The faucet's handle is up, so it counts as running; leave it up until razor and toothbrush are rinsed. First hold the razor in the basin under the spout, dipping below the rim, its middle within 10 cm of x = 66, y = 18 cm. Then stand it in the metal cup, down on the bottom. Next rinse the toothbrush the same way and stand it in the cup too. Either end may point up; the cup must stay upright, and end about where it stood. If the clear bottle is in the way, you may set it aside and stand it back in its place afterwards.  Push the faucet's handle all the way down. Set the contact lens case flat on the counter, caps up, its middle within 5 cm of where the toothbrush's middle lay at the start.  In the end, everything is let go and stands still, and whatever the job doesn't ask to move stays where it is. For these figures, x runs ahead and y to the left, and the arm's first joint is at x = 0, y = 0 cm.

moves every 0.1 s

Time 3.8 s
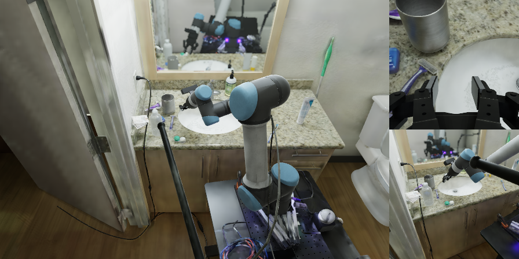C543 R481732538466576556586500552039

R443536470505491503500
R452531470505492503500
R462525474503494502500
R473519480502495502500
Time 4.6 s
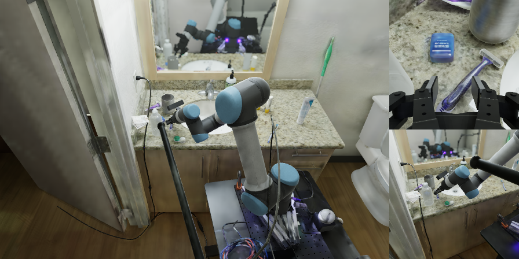C543 R462744526457571556579500561039

R499502500
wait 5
R500504497501501500500
R501508494501502500500
R502513493
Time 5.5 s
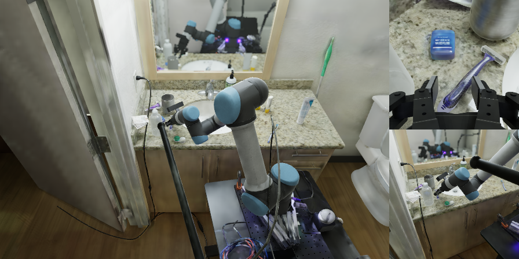C543 R462746525458570557580500560039

R502514496
R501515498
R501514499
R502509499
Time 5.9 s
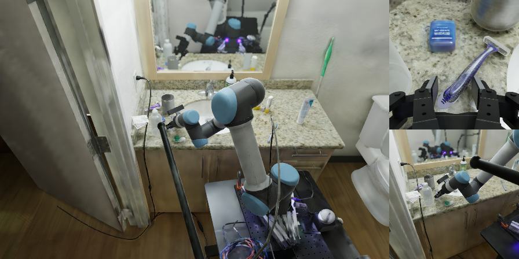C543 R463751525458570557580500560039

R504504499
R508501500
R512500502
R510499502
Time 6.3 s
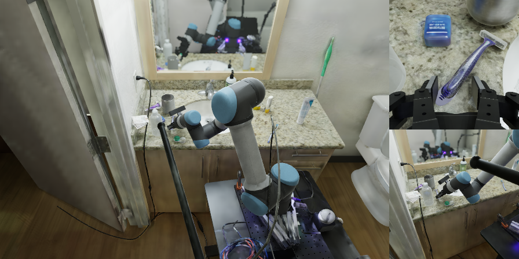C543 R465752525458571557580500559039

R509498502
R509498501
R510498502
R509498502
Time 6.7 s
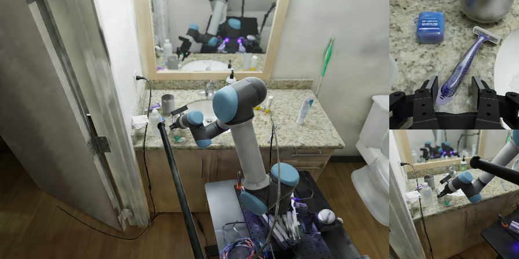C543 R468752525458571557580500559039

R508497502
R509497501
R508497501
R507497501
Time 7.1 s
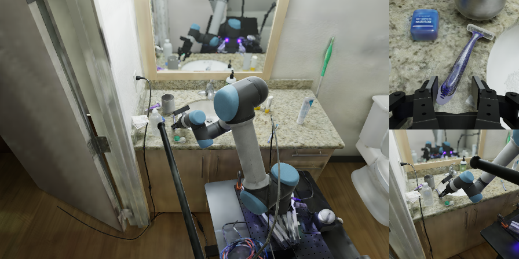C543 R471752526458571557580500559039

R506497501
R506497501
R506497501
R505497501
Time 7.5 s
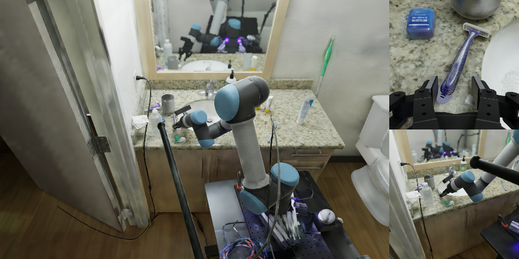C543 R472752526458571557580500559039

R505497501
R504497501
R504497501
R503497500
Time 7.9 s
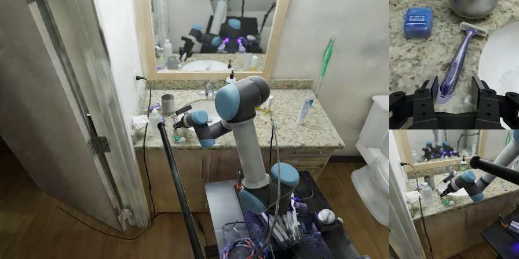C543 R473752526458571557580500559039

R503497500
R503497500
R504497501
R504497501
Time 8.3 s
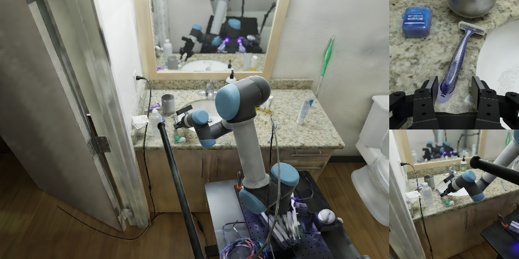C543 R474752526458571557580500559039

R504497501
R504497501
R504497501
R504497501
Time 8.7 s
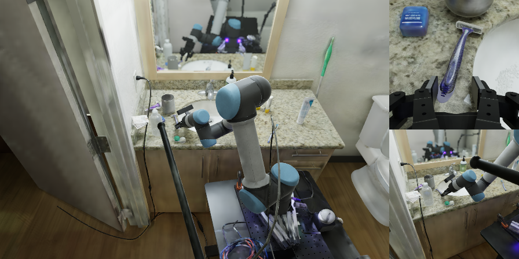C543 R475752527458571557580500559039

R503498500
R502498500
R501497500
R501498500
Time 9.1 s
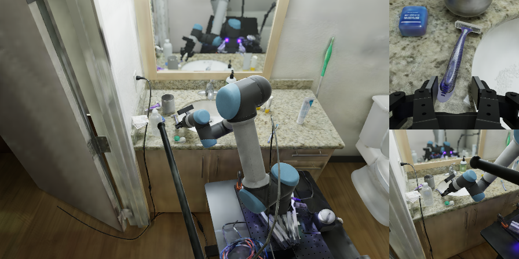C543 R476752527458571557580500559039

R501498500
hold
hold
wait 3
R500500500499500500461
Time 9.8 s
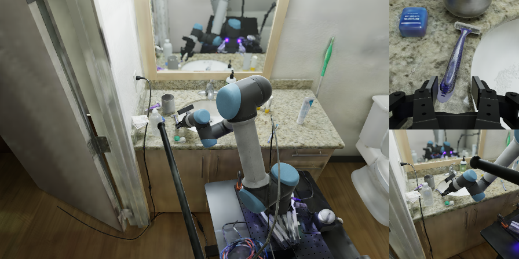C543 R476752527458571557580500560037

R500500500499500500461
R499500501500500500464
R499499501500500500479
R499499501500500500483
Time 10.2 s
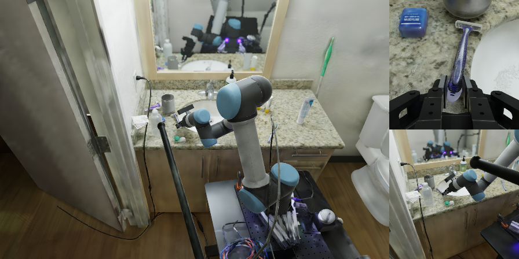C543 R476751527458571557580500560017

R500500500500500500483
R500495500500501500483
R500491500
R503488499500506500490
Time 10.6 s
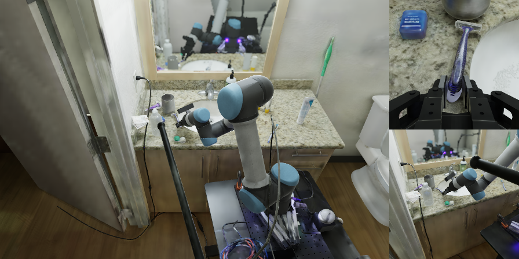C543 R476749527459571557581500558017

R506488499501511500490
R509488499500517500490
R510489499500519500490
R510488499500520500490
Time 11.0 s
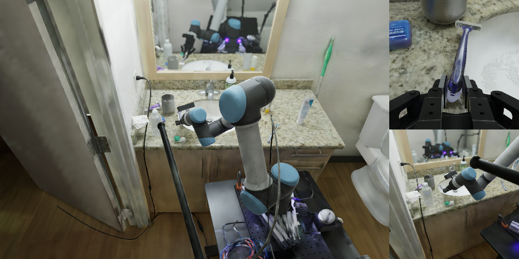C543 R480746526471571564591500541017

R510488499501520500490
R509487499500520500490
R509488499500520501490
R509487498500520501490
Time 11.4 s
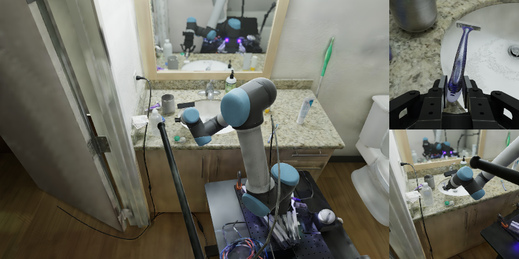C543 R484742526488571569599500517017

R510487498501520500490
R506491499501513500490
R502495500500506500490
hold
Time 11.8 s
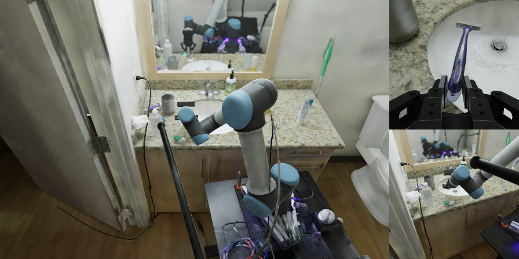C543 R486739526499571571600500502017

hold
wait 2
R500501504500501501490
R501506515497504501490
R505513531492509502490
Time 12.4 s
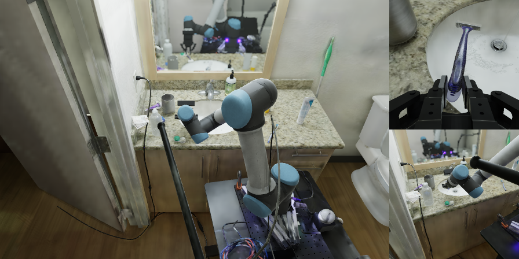C543 R486740529500572569600501499017

R510520545488515503490
R516525554485519505490
R522528559483523505490
R529527559482525505490
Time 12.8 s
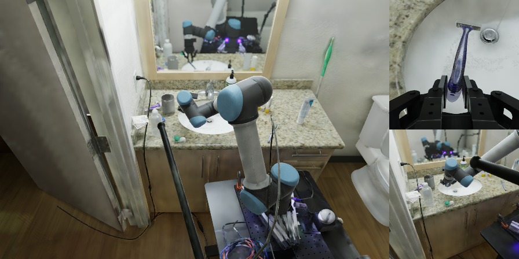C543 R492748548511584553597504474017

R534525555483526505490
R535523548485524505490
R533519539486521504490
R528515529489517503490
